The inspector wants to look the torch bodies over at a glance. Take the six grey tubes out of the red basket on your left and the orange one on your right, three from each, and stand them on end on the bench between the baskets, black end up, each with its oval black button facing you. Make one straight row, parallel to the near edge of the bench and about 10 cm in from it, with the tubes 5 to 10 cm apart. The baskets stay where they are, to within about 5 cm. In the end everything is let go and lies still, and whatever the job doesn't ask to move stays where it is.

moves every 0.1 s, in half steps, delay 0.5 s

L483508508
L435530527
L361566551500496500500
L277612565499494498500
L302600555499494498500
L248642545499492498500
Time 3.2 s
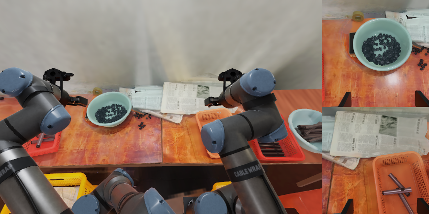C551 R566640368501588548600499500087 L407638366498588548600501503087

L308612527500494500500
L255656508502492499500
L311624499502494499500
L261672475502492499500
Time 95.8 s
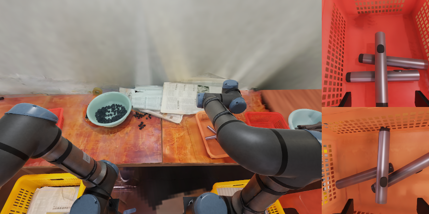C551 R601715383500596472490527596087 L309724365492586551599500515087

R508494504502502506500
R503498503
hold
hold
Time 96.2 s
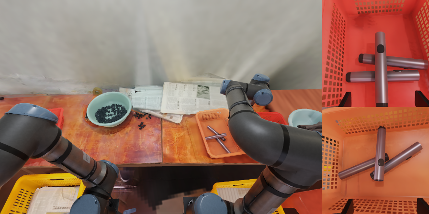C551 R611708386477594475488523597087 L309724365492586551599500515087

hold
hold
hold
R492506499499498496500
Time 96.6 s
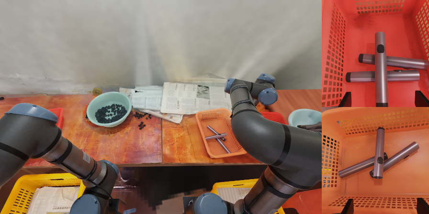C551 R612707387473594477488521597087 L309724365492586551599500515087

R474520493495496484500
R446540484492492468500
R423558475491490448500
R401570467496488428500
R393576460505486414500
R395574459518486405500
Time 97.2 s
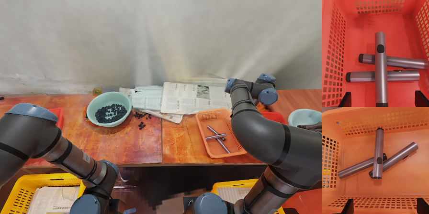C551 R612708387474594477488521597087 L309724365492586551599500515087

R403564460533486404500
R414550464547486408500
R428534471554486420500
R444520478554488436500
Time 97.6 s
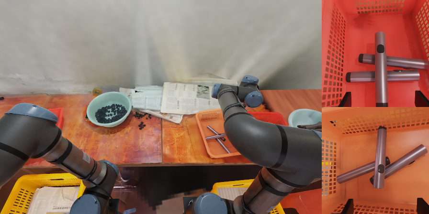C551 R602715384496596472490527596087 L309724365492586551599500515087

R460510486545490454500
R477502490531492472500
R489500496520494484500
R496498498511496491500
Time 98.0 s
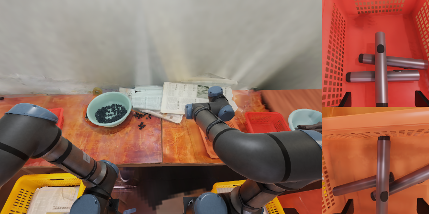C551 R590723379536592486493518598087 L309724365492586551599500515087

R499498498506498495500
hold
hold
hold
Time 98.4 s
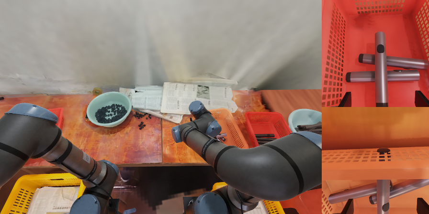C551 R585724378552585503491502600087 L309724365492586551599500515087

hold
hold
hold
hold
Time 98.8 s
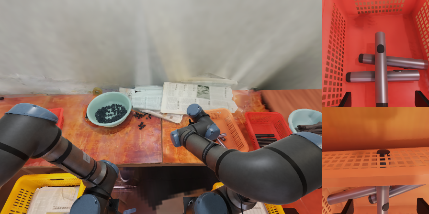C551 R585724377554584505490500600087 L309724365492586551599500515087

R503500500495502504500
R511500504486504511500
R522496508472506523500
R534492514460510540500
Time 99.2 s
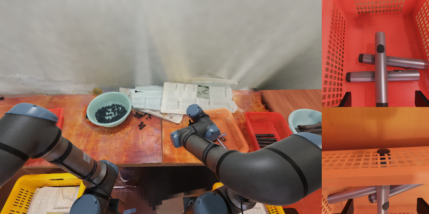C551 R585724377554584506490500600087 L309724365492586551599500515087

R549482519451510557500
R565468527450512574500
R583452533455512588500
R598436539467514596500
R610424540481514598500
R614418539495514592500
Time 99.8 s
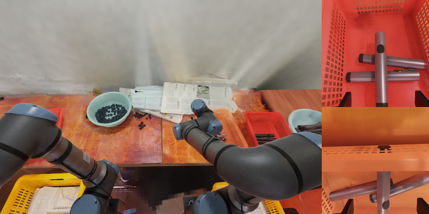C551 R588723378545589493493511599087 L309724365492586551599500515087

R607422534505514579500
R588436526509512559500
R561456518507508538500
R536474512505506522500
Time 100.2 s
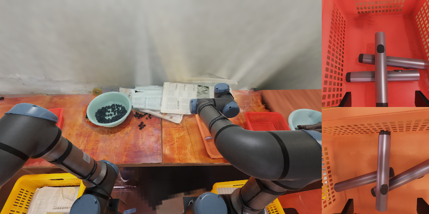C551 R598718382509596474491527596087 L309724365492586551599500515087

R518486506502502512500
R508494504502502506500
hold
hold
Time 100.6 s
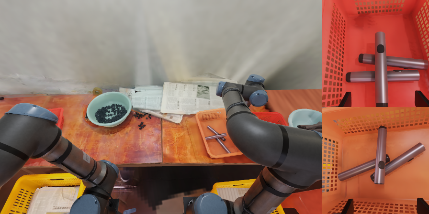C551 R610709386478594475488523597087 L309724365492586551599500515087

hold
hold
hold
hold
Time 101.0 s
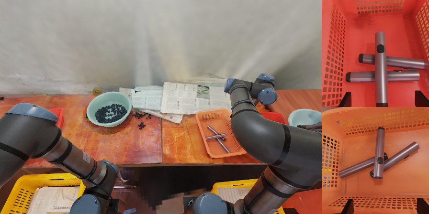C551 R612707387474594476488521597087 L309724365492586551599500515087

hold
hold
R490506498497498497500
R472520491495496484500
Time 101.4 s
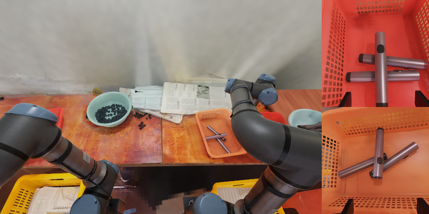C551 R612707387473594477489521597087 L309724365492586551599500515087

R446540484492492468500
R421556476491490448500
R402570468496488428500
R395576462505486414500
R395572459518486405500
R402562461533486404500
R415548466545486409500
R429532473554486420500
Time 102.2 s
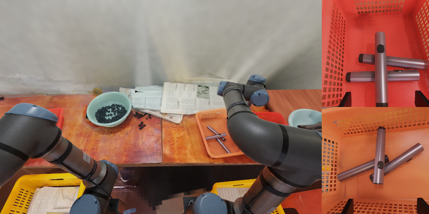C551 R605713385488595473489526596087 L309724365492586551599500515087

R445520480554488436500
R462508487546490455500
R477502493531492472500
R487500497520496484500
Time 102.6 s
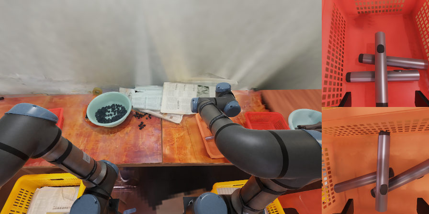C551 R593721381522595478492524597087 L309724365492586551599500515087

R494498499511498491500
R497498500505498496500
hold
hold
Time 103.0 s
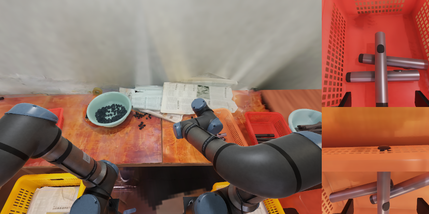C551 R586724378551586501492504600087 L309724365492586551599500515087

hold
hold
hold
hold
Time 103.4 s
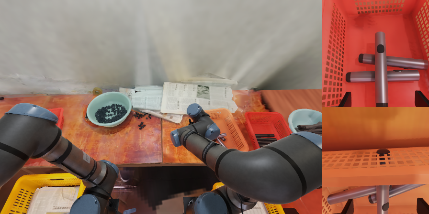C551 R585724377554584505491500600087 L309724365492586551599500515087

R503500500497502503500
R510500502488504510500
R521498506475508523500
R534492511460510540500
R551482518451512557500
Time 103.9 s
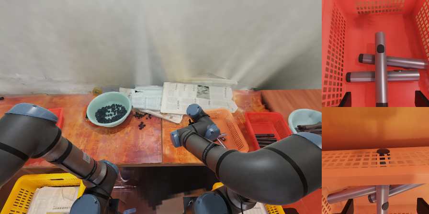C551 R585724378554584505490500599087 L309724365492586551599500515087

R567468526450512574500
R583452533457512586500
R598436539467514596500
R610424540481514598500
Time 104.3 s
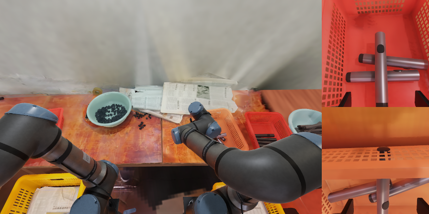C551 R586724378549587498492506599087 L309724365492586551599500515087

R614418539495514592500
R607422534505514579500
R588438526508510558500
R559458516507508538500
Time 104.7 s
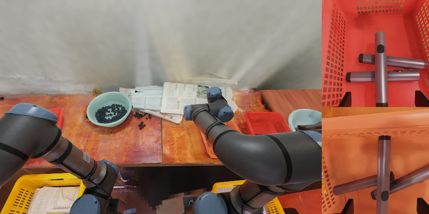C551 R595720381520595477492525596087 L309724365492586551599500515087

R534476511505504522500
R518488506503502510500
R507496502
hold
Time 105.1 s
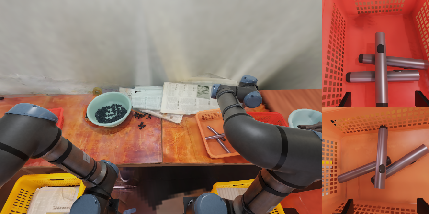C551 R608710385483595474488524596087 L309724365492586551599500515087

hold
hold
hold
hold
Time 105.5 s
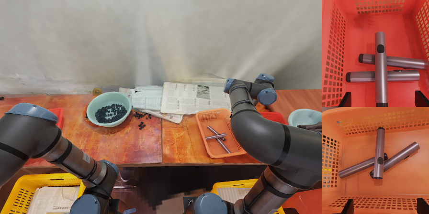C551 R612707387474594476488521597087 L309724365492586551599500515087

R492506499497500497500
R472520494496498485500
R446540487492494468500
R421556476491490448500
R402568468496486428500
R393574460505486414500
R395572459517486404500
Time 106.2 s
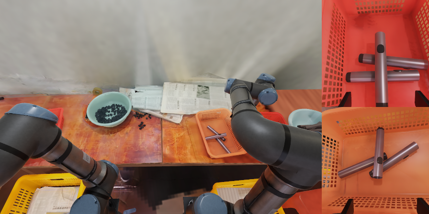C551 R612708387474594476488521597087 L309724365492586551599500515087

R403562460534486403500
R415548466547486408500
R429532473554486420500
R445518480554486436500
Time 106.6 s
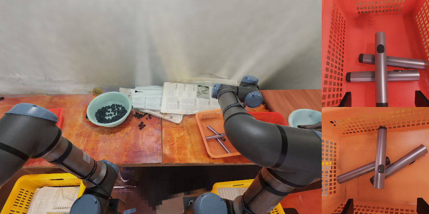C551 R601715384497596472490527596087 L309724365492586551599500515087

R462508487545490454500
R477502493533492471500
R487498497520496484500
R494498499511498491500
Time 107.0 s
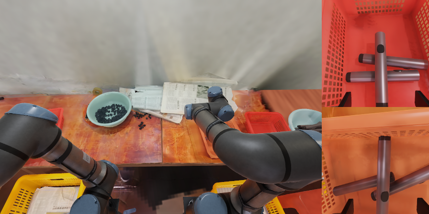C551 R590723379536592486493518598087 L309724365492586551599500515087

R497498500505498496500
hold
hold
hold
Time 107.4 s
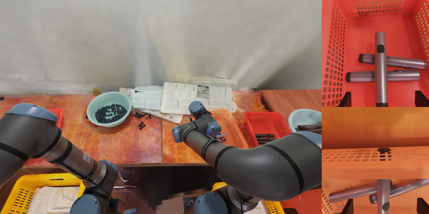C551 R585724378552585502491503600087 L309724365492586551599500515087

hold
hold
hold
R503500500497502503500
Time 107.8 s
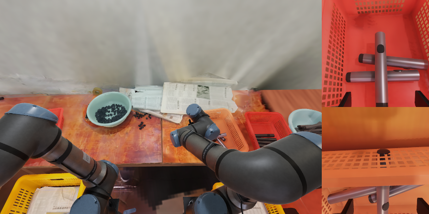C551 R585724377554584505490500600087 L309724365492586551599500515087

R510498502488504510500
R521496506473506524500
R534492511460510540500
R551484518451512557500
R567470526450514574500
R583454533455514588500
